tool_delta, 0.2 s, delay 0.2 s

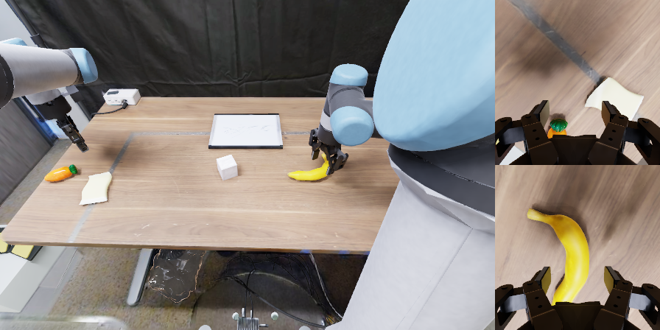R 226 550 512, 0 100 0, 44 0 -90, 64. L -539 508 571, 16 98 -12, 63 -19 -75, 64. Camera 616, -1 73 68, 100 1 0

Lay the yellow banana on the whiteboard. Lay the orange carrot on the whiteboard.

R498499502500500500501 L404477505520493524501
